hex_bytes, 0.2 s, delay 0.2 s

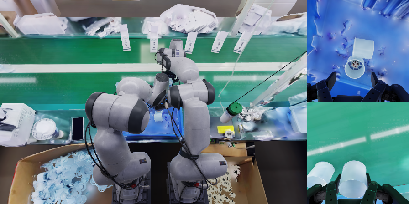R 136 1159 763, -8 94 -34, 97 0 -24, 55. L 56 1121 549, 0 100 0, -96 0 -29, 78. Camera 1220, 1 89 46, 100 -1 0

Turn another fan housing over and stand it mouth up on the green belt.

81D7FF843800800800D4F7FE8038898008008001F5
